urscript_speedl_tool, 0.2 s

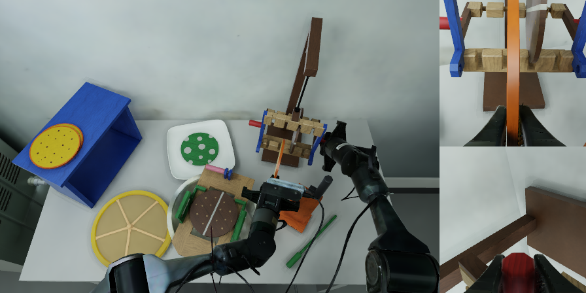R 302 756 471, -3 68 74, -22 71 -66, 17. L 130 724 325, 28 37 89, 95 -1 -30, 6. Camera 944, -2 86 51, 100 2 0

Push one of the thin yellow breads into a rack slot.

speedl(in_tool([0.000, 0.000, 0.000, 0.00, 0.00, 0.00]), a=5) # right
rq_move(255) # right
speedl(in_tool([0.005, 0.002, 0.019, -0.03, 0.03, 0.01]), a=5) # left
rq_move(255) # left
